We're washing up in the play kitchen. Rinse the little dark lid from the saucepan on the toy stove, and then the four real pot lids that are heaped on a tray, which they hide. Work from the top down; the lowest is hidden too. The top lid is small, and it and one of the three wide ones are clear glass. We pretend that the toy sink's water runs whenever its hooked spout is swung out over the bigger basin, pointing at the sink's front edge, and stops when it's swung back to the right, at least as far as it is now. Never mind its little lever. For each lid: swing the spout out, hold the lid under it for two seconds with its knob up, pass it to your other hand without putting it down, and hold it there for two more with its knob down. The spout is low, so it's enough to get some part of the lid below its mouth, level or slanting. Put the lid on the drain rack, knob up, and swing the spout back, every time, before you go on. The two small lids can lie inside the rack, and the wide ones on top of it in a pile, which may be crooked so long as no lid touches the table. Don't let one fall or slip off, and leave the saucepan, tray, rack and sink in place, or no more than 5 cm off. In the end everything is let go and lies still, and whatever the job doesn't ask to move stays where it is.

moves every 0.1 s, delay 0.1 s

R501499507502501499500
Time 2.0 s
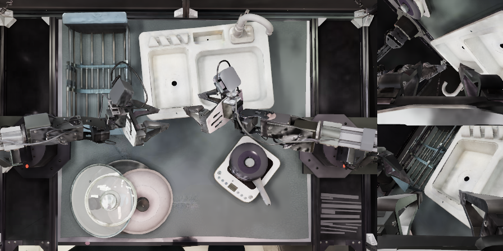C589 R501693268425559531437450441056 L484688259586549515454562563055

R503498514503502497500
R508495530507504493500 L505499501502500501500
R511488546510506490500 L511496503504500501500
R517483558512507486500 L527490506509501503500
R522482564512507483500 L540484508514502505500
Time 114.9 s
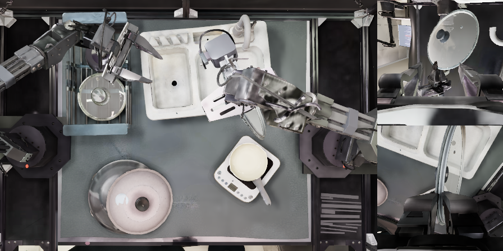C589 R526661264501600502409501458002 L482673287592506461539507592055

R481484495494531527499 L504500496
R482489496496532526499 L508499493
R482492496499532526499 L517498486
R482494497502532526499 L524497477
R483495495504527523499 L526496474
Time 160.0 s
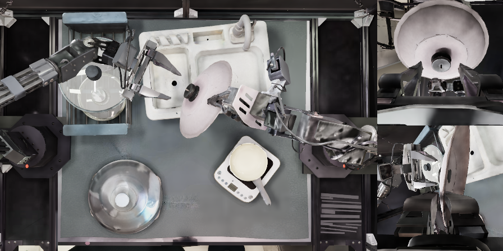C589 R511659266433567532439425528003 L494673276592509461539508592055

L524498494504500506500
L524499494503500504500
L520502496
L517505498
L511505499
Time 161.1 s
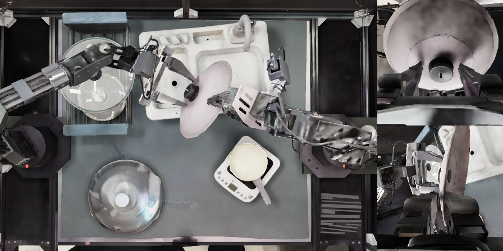C589 R511659266433567532439425528003 L504673272591516461538506592055

L503501502500500500460
L502501501500500500460
L501501501500500500467
L501501501500500501467
L501500500500500500467
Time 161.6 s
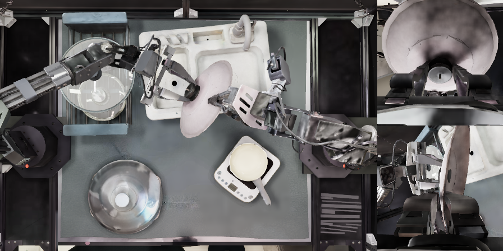C589 R511659266433567532439426528003 L504673273590516461539506592035

hold
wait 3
R500500500500500500540
R499500500500500500540
R500501500500500500540
R501502501500501499523 L499498500
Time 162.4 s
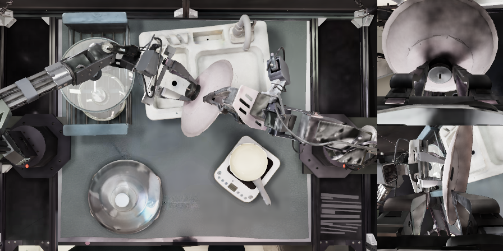C589 R511658266432566532440425527039 L505674273591517461538507592035

R502502501500501499510 L499498499
R502502501 L499498498
R501501501 L500498499
hold
hold
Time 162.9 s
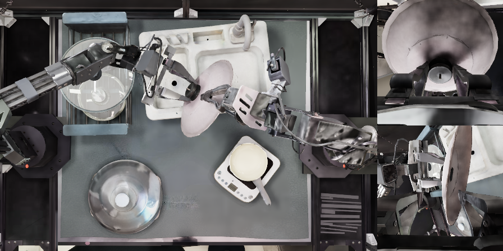C589 R511658266432566532440425528055 L505674273591517461538507592035

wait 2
R501499500
R502498499
R508491497
R513483494
R516476491 L497499501500501502490
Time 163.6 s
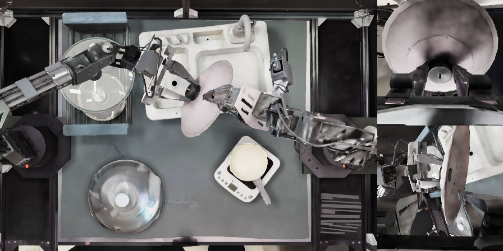C589 R513658266433567532439426528055 L505674273591517461538507592035

R517473490 L495500502500502504490
R515481496501498499500 L487501506499504511490
R511489503501496497500 L479501511499505517490
R512503519502492491500 L469502517501503526490
R515511533503489487500 L462504519503502532490
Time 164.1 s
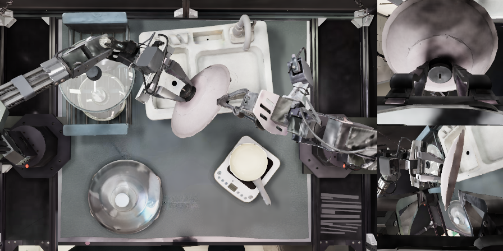C589 R519651263434569530435427524055 L500675273584530455542516589035

R519520548503486481500 L460505518506497535490
R521524554503484478500 L459506517508493535490
R523525556503483477500 L460507516511486533490
R523526557503482476500 L461506515514482530490
R524526556503481476500 L463507512515479526490
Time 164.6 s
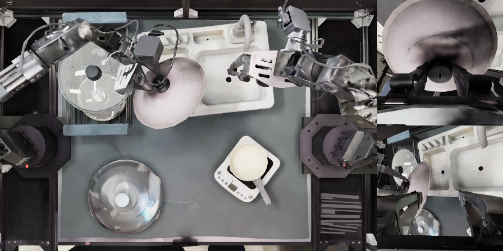C589 R529661284452585522413452498055 L483678279561571465521529593035

R524525556503481476500 L464508510516477523490
R521523550503485480500 L459513511514476519490
R518521544503487483500 L454516513512477516490
R511521530502492489500 L446519518508478513490
R505522519501495494500 L440521521506478512490
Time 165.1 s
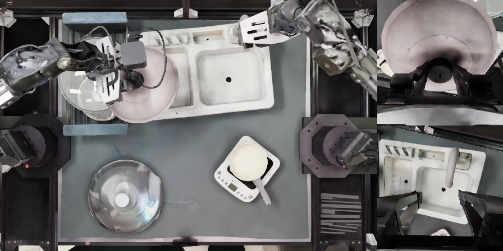C589 R538673305478596518405483472055 L465680282542591497481512597035

R500526511 L436524523504478511490
R499533507 L434524525503477511490
R499532504 L441523522502480510490
R500527503 L448522519502482509490
R501519502 L464525513501487507490
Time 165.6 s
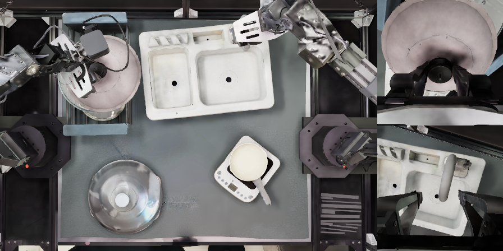C589 R537684309480596519406487469055 L440687290528595512452503587035

R501511502 L476528510500491506490
R502506502 L487531507500495504490
R502503501 L492534505500497503490
R502503501 L495532504
R502502501 L496528504
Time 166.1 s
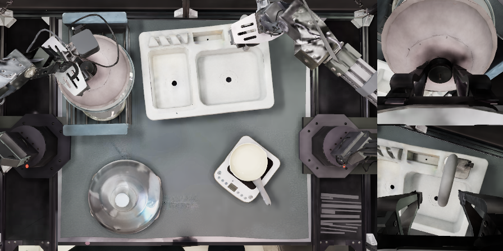C589 R537687310480596519406487469055 L433695292523596516444500583035

R502502501 L496522503
R502501501 L496517503
L496513503
L495512503
L495511503
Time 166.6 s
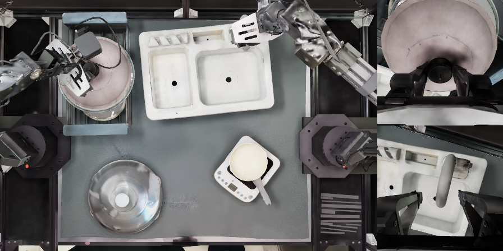C589 R537688310480596518406487469055 L433699292523596516444499583035

L495511502
L496510503
L496508502
L498505501
L499502501
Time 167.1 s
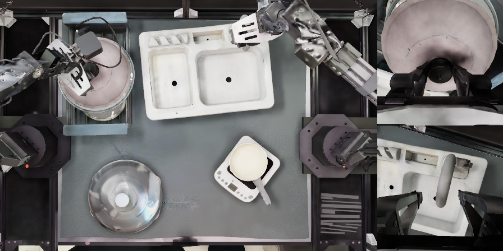C589 R537688310480596518406487469055 L432701293521597515443499582035

hold
hold
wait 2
R499500499500500500477 L500500500500500499522
R499499499500500500477 L500500500500500500522
R500500500500500500487 L500500500500500500519
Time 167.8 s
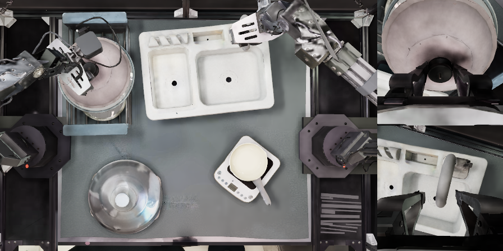C589 R537688310480596518406487469039 L432702293521597516443499582044

hold
hold
hold
hold
hold
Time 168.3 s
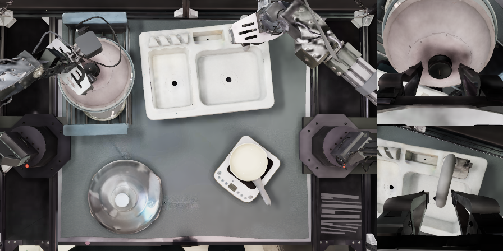C589 R537688310480596518406487469033 L432702293521597516443499582055

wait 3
L500492499
R501500500500499499500 L499485499
R504500501501495499500 L500473495501502499500
R506500502502491498500 L502464491502503498500
R510499504504485497500 L506467475501508498500
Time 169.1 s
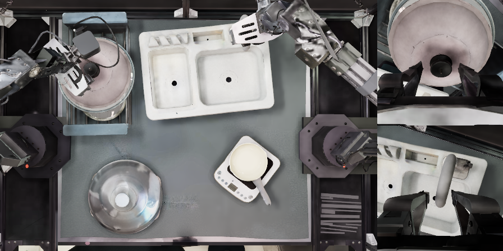C589 R538688310480596518407488466033 L431697291520597514443500582055

R514498505505481496500 L510473462501512499500
R516498507505479495500 L513483447501517499500
R516498509505479495500 L514490438501520498500
R517499511505479495500 L513497433500522499500
R517499512505479494500 L512500432500522500500
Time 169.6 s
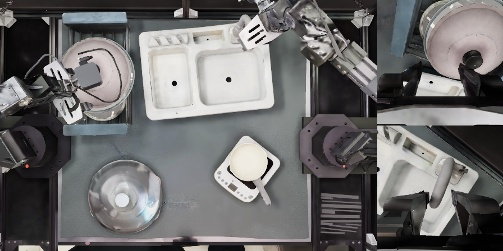C589 R542688312481596519422497437033 L435689271524597510463500593055

R516499514505479494500 L511500432500521500500
R514499514505479494500 L511501433500521500500
R512498516505479495500 L511501433500521500500
R510498517505479495500 L511501433500521500500
R507499518505480495500 L511504435500520500500
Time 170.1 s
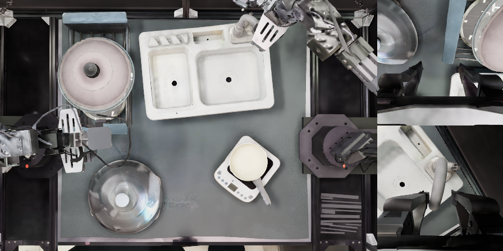C589 R548688317482596520449508414033 L441689242526597501493501600055

R504498519504480495500 L512505436500519500500
R502498517504483496500 L513511442500514499500
R502498515503486497500 L513517446500511499500
R500498510502491498500 L513525452500506499500
R500499508501495499500 L511531455500503499500
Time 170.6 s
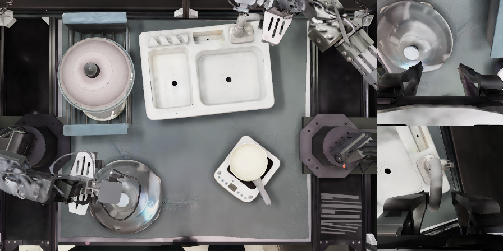C589 R550688322484597520476516404033 L445695216525597495516501599055

R499499505 L509534458
R499498504 L507536460
R499498504 L506530468
R499499504 L505524475
R499499503 L502515486
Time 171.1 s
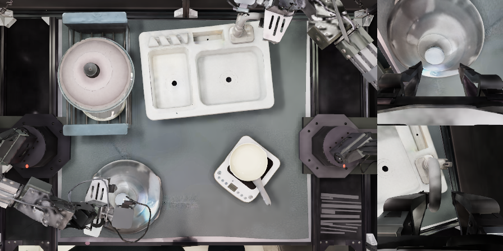C589 R550688323484597520479517404033 L449709199525597495517501599055

R500499502 L501507493
L501502497
L500501499
hold
hold
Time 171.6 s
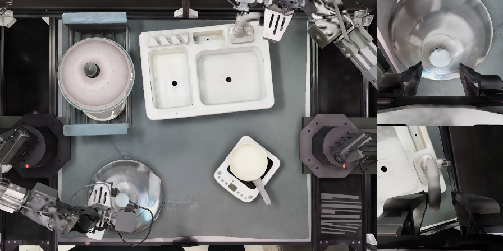C589 R550688324484596521479517404033 L449711197525597495517501599055

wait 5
R500499498500503500500 L500503499
R499499496499505501500 L500506499
R498500493498510502500 L501513499
R498500488497514504500 L502519500
R496499484497518505500 L502523500
R495500481496520505500 L503523501
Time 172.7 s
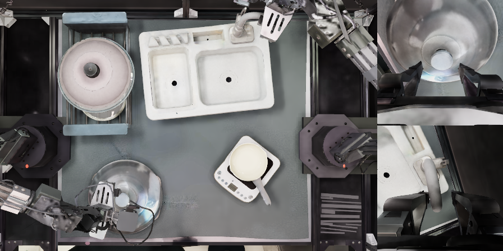C589 R550688323484596521465514407033 L450716196526597495517501598055

R492500479496521505500 L501519501
R492501479495521505500 L501515502
R490501479495521505500 L500509502
R489501479495520505500 L500505503
R487502479495520505500 L500503503
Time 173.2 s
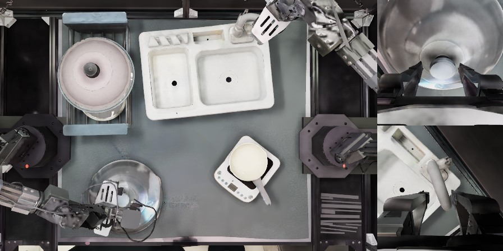C589 R548688318483596521434504425033 L451722195526596495518501598055

R485502479495520506500 L500501503
R483501481495520506500 L499502502
R483501483495520505500 L499501502
R482502485495520505500 L499502502
R481502486495520505500
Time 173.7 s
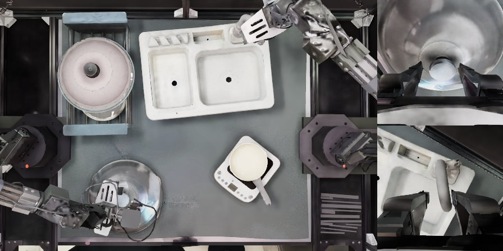C589 R542688313481596520412493453033 L451722196525597495518501598055

R480502489495519505500
R481502491495519504500
R483502493496515503500
R486502494497510502500
R490501494498505501500
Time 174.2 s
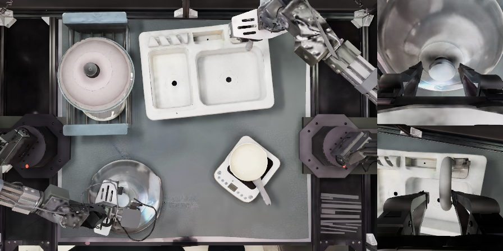C589 R536688311480596519403484482033 L451723196525597495517501598055

R493501495
R494501495
R495500495
R496501495500499500523
R495501494500499500523
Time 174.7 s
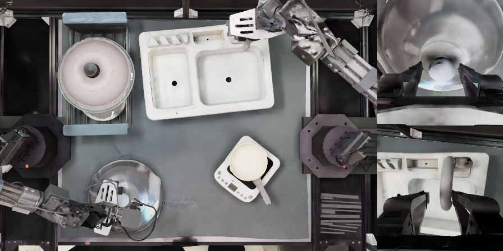C589 R535688311480596518403483486037 L451723196525597495517501598055

R497501496500499500513
hold
hold
hold
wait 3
R502495499 L499499500500500500460
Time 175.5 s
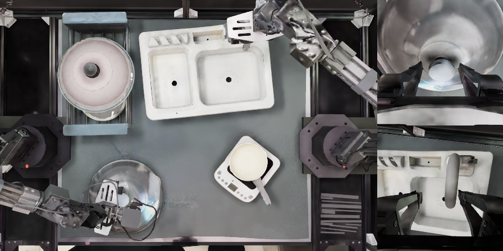C589 R534688310480596518403482485054 L451723196525597495517501598055

R503488499 L500500501500500500460
R503474498 L500500500500500500460
R503460498 L500500500500500500470
R503458498 L500500500500500500470
R503460498 L500500500500500500470
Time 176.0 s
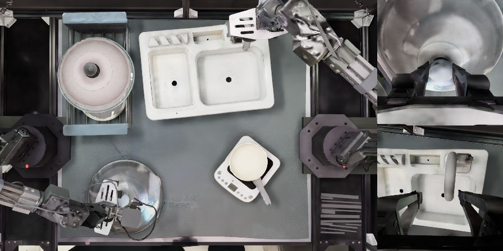C589 R535681309481597516402484485054 L451723196525597495517501599032

R502472499
R501482499
R501488500
R500490500
R500491500
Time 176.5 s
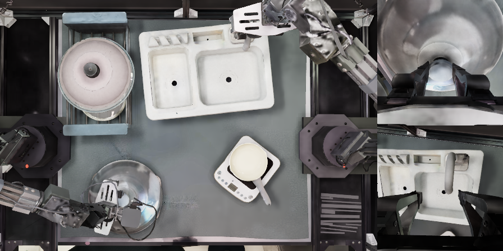C589 R536675308481597516402484485054 L451723196525597495517501599032

R500491500
R500491500
R500493500
R500496500
hold
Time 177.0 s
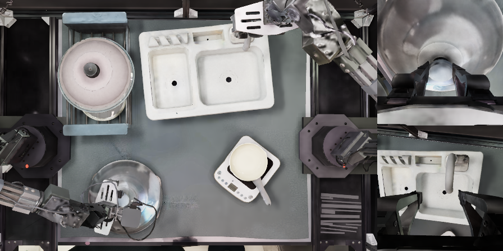C589 R536673308480596518403483485054 L451723196525597495517501599032

hold
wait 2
R500497495500502502500 L500497500
R500493489500503504500 L500495500
R499485475499506509500 L500487499
R499480462497509512500 L501481499
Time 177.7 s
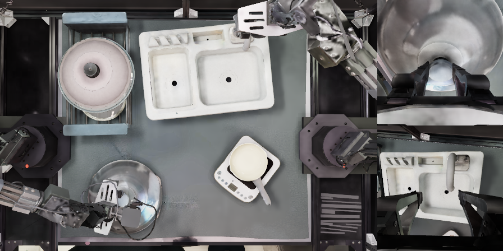C589 R536669307477595519403479488054 L450723196524597496517500599032

R499473451496511516500 L507469501
R498471445496512517500 L512461503498501497490
R498469443497512518500 L518453510498500497490
R498470443496512518500 L523449516498500497490
R498471443496512518500 L526447521498500497490
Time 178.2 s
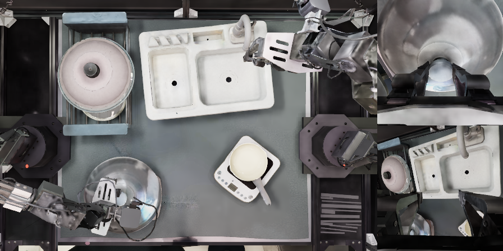C589 R536653285456587523412453507054 L452712200522597497518499598032

R498472445496513518500 L527447523498499496490
R498476450497512516500 L530452528499497496490
R497479453498510514500 L533459533499496496490
R496488466499507509500 L539470540499493495490
R495496477500505505500 L543480545499491495490
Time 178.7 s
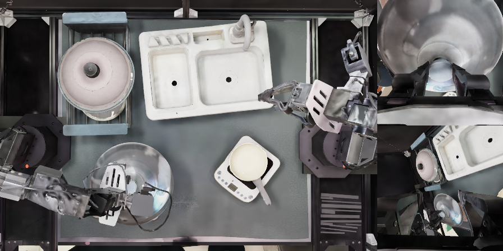C589 R537636261436571528434430527054 L462696213524597497515499599032

R495505492501503500500 L547489549500489495490
R494511498501501497500 L548492551500488495490
R494514501501500495500 L549493552500488494490
R494515502501500495500 L550493553500489494490
R494514501500500495500 L550492552500489493490
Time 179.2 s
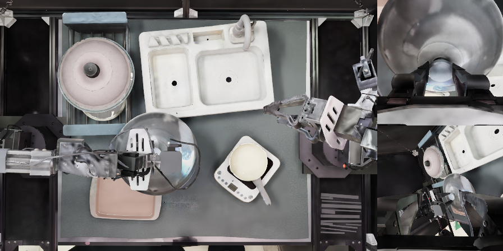C589 R538632257433567530439426529054 L480695236527596502497498600032

R493515501500500495500 L550492553500489493490
R494512501500500496500 L550492552500489493490
R497508501 L550491553501488494490
R498504500 L550490554501488493490
L549489553501489493490
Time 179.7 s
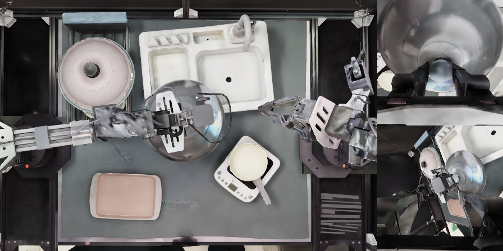C589 R536635258435570530436429529054 L499696259530595508479499598032

L546489551501490494490
L543489549501491494490
L538488544501494495490
L535488540501496495490
L529487532501499495490
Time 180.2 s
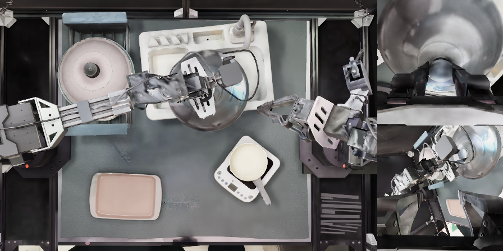C589 R536636258436570530436429529054 L515699280531594512466499594032

L524485526501500495490
L518483516501501495490
L513482509501501496490
L509481503502501496490
L507481500502501495490
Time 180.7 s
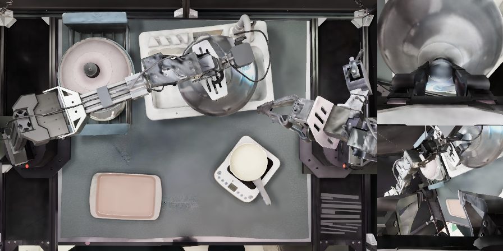C589 R536636258436570530436429529054 L522700290531594512465500594032

L507480499502501495490
L506480499502501495490
L506480499502501495490
L505480499501501495490
L505482499501501496490
L503483499501501497490
